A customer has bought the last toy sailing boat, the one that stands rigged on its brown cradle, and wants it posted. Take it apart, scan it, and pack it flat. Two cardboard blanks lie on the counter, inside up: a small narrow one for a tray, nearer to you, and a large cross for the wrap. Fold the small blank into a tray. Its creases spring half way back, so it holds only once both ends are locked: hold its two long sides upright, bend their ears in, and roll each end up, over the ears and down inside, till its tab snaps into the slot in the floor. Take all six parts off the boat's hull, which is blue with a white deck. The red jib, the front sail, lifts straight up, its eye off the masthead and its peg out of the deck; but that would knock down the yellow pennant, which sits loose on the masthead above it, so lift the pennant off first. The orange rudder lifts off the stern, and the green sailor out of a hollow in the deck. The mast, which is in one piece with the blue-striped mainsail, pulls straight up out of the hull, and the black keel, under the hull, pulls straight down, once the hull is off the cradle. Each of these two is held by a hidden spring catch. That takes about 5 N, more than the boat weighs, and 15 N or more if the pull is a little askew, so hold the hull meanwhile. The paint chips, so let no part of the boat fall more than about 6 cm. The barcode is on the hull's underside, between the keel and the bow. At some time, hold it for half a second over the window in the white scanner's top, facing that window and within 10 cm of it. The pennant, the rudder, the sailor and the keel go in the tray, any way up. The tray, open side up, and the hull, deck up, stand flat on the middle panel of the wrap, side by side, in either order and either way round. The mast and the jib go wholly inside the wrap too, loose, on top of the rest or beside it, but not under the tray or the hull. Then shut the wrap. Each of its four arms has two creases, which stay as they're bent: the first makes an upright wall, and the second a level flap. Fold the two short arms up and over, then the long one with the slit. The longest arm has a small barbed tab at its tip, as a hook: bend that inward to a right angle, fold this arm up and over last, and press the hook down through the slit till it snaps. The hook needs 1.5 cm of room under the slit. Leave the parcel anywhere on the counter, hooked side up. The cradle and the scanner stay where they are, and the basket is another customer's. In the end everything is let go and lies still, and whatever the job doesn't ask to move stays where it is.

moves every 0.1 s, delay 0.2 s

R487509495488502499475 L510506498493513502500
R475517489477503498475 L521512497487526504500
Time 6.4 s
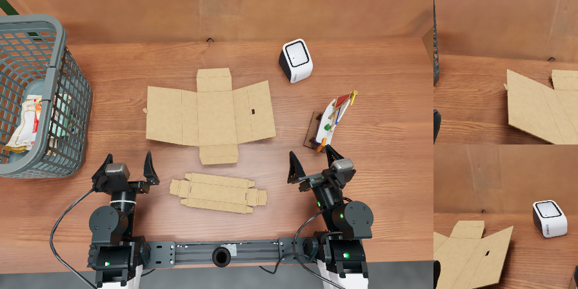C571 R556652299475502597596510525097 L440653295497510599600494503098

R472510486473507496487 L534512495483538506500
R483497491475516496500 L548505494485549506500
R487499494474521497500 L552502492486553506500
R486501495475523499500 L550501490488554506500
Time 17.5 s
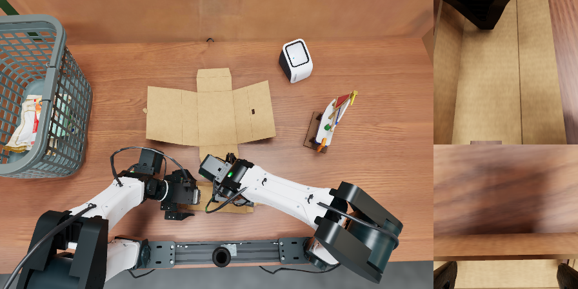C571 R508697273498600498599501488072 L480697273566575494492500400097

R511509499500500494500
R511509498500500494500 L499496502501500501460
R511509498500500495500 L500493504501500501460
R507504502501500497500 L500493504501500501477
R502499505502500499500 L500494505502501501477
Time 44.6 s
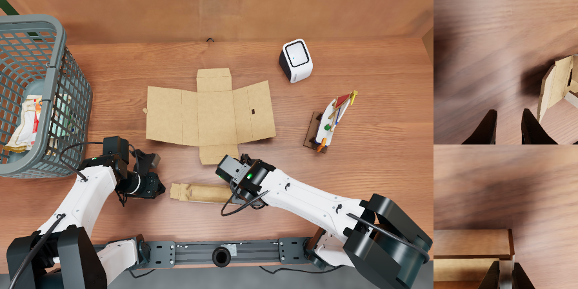C571 R521695272504600501600496493009 L454692276543590496590457494020

R501502499 L525501497499500490500
R501502499 L527497497498500487500
R501502499 L525492497498500481500
R501502499 L522488498498501477500
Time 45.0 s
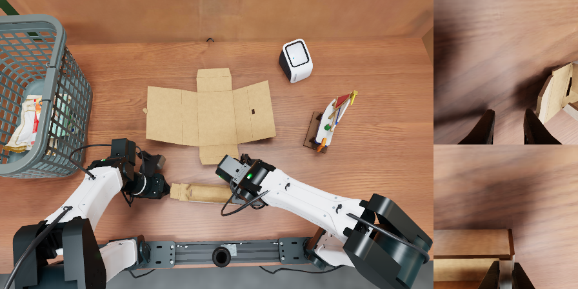C571 R521695272504600501600496493009 L459695276547588496588453494021

R501502499 L520485498499501473500
R501502499 L518483500501502472500
R501502499 L514484502503502479500
R501502499 L510487505505503487500
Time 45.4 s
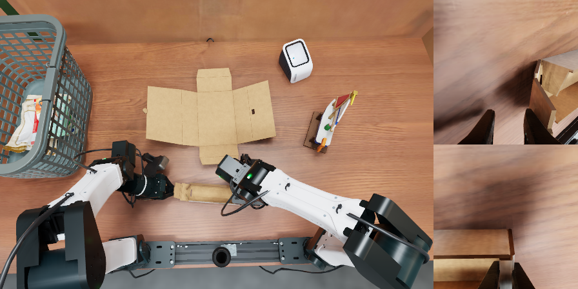C571 R521695272504600501600496493009 L465694275564577492577436499021

R501502499 L511489506506502492500
R501502499 L513492505504502495500
R501502499 L515493503503501496500
R501502499 L518494502502501496500
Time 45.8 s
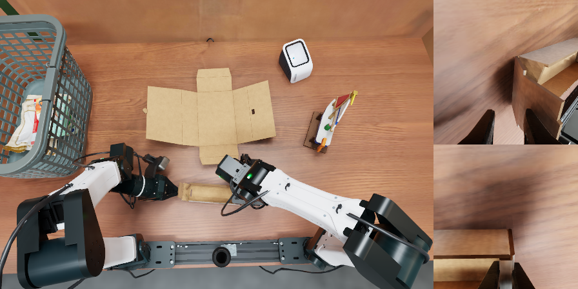C571 R521695272504600501600496493009 L467692275572569492569427498021

R501502499 L518493500501500497500
R501502499 L518493500501500497500
R501502499 L518493500
R501502499 L518493500
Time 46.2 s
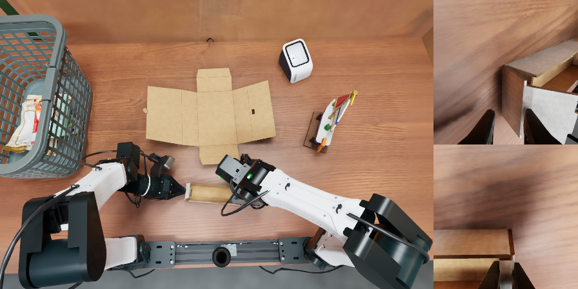C571 R521695272504600501600496493009 L471693275573568493568427496021

R501502499 L513493500
R500502499 L510494499
R500502499 L507496498500500506500
R500502499 L506497498502501514500
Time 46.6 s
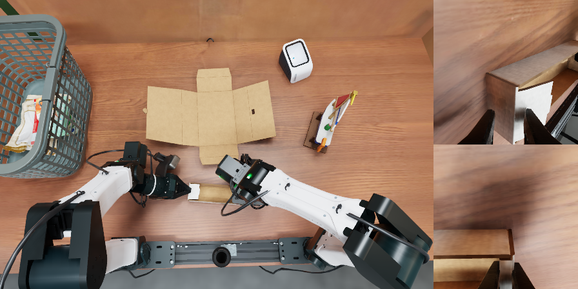C571 R521695272505600501600495493009 L475692276574567493567426497021

R500502499 L504499500503500521500
R500502499 L500502502503498525500
R500502499 L500503502502497526500
R500502499 L500502503502497527500
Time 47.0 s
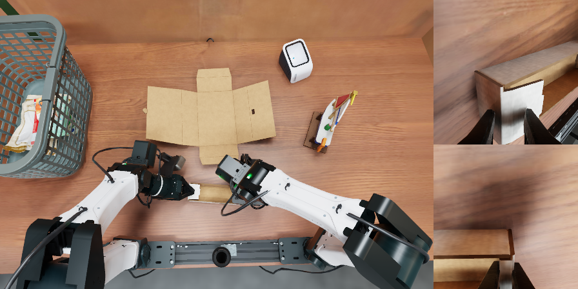C571 R521695272505600501600495493009 L477691275566574493574433494021

R500502499 L499501504501497527500
R499502499 L499501504502496526500
R499502499 L497501506503496526500
R499502499 L496502506503496526500
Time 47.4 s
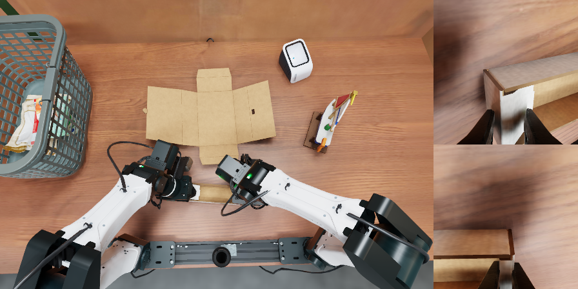C571 R522695272505600501600495493009 L477693274540591494591459492022

R499502499 L494503506503496527500
R499502499 L493503507504497528500
R499502499 L494500509505497520500
R499502499 L495497511506497512500
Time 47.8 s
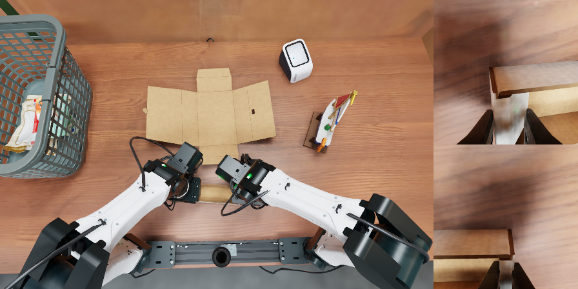C571 R522695272505600501600495493009 L477695273515599494598484492022

R499502499 L495495511506497506500
R499502499 L497494510505499505500
R499502499 L498494509504500504500
R499502499 L498494509504500504500
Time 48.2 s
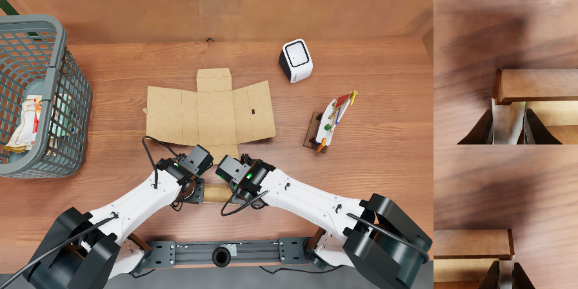C571 R522695272505600501600495493009 L476696273505600495600495494022

R499502499 L499496507503500503500
R499502499 L499498504
R500502499 L499499502
R499502499
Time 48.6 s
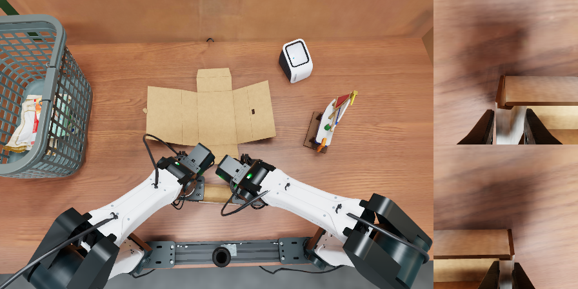C571 R522695272505600501600495493009 L476695275502600498600498494022

R499502499
R499502499
R499502499
R499502499 L500500500500500500486
R499502499 L500500500500500500486
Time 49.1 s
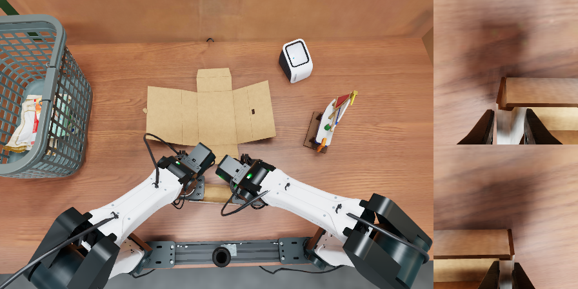C571 R522695272505600501600495493009 L476694275502600498600498494022

R500502499 L499500499500500500494
R500502499
R500502499
R500502499
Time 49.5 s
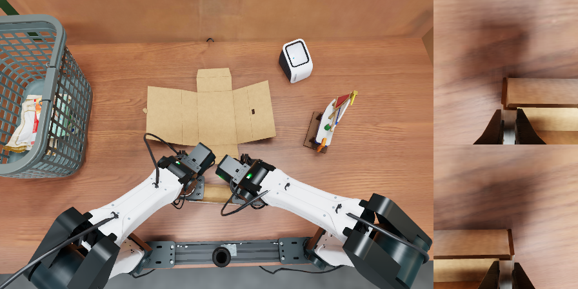C571 R521695272505600501600495493009 L476694275501600498600499494009

R500502499
R500502499
R499502499
R500502499
R500502499
R500502499
R499502499
R500502499
R500502499
R500502499
R499502499
R500502499
R500502499
R500502499 L500500499500500499527
R500502499 L501500499500500499527
R500502499 L501500499500501500514
R500502499
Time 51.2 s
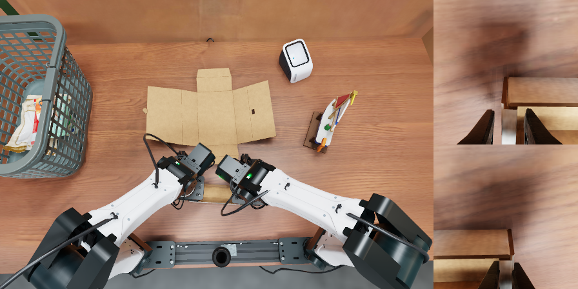C571 R521695272505600501600495494009 L475694275501600498600499494021

R500502499
R500502499
R500502499 L501488500
R500502499 L501476500
R500502499 L504466504
R500502499 L509460511504500496500
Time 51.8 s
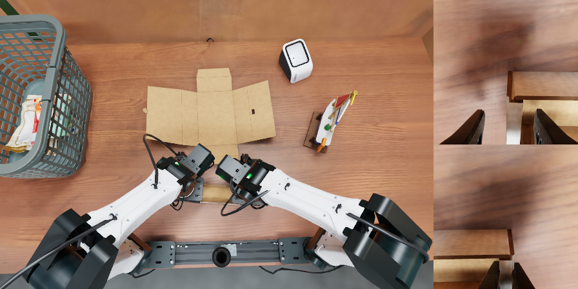C571 R521695272505600501600495494009 L474693273499600496600501494035

R500502499 L505459516505500496500
R500502499 L501458521505499497500
R499502499 L490465539508499497500
R500502499 L480472555511498498500
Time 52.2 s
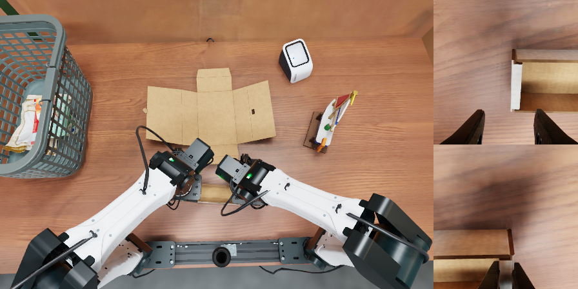C571 R521695272505600501600495494009 L474683273499600496600501494035

R500502499 L471477564512499499500
R500502499 L468480567512501502500
R500502499 L464484572512502503500
R500502499 L462485574512502503500
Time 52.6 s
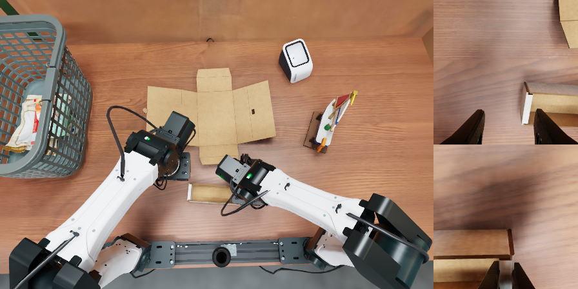C571 R521695272505600501600495494009 L467673289503600506600497502035

R500487499 L459486577513502503500
R500473499499500503500 L459487577513502504500
R497459503500498505500 L459488577512502504500
R492450508502497509500 L458489577512501504500
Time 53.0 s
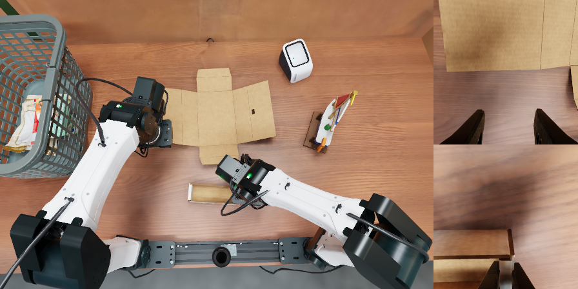C571 R522694272507600500600493494009 L455668312503598519600496505035

R487452518503489511500 L467505560509501503500
R488460525502483511500 L478520542507502503500
R490472532501475509500 L489521521502503502500
R490480535500468507500 L494515509
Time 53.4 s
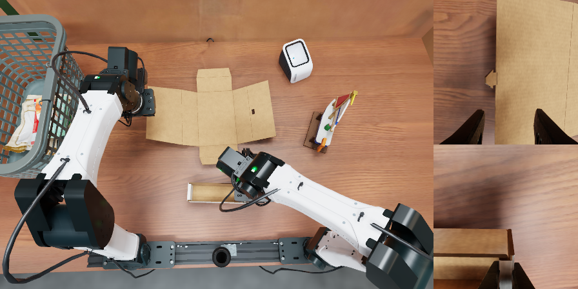C571 R522682274506600500600494498009 L443666334500595532600497507035

R490487540499461504500 L495512503
R491489543499455503500 L495510503
R490488547500452504500 L495511503
R491487548500450504500 L495511503
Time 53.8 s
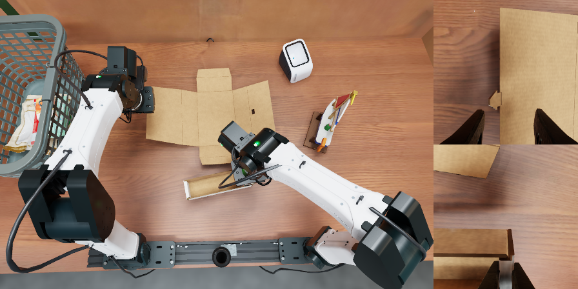C571 R520678286503600501597497526009 L442668337500594534600498506035

R491487548500449504500 L496509503
R491487548500449504500 L498505501
R492488548500449504500
R492487548500449504500
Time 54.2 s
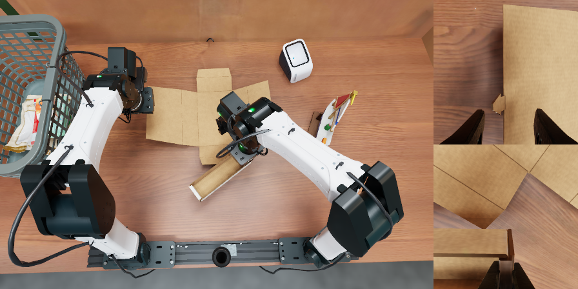C571 R518677302503600500575498566009 L441670338500595533600499505035

R492487548500449504500
R491488549501449504500
R492488549501449504500
R493488548501449504500
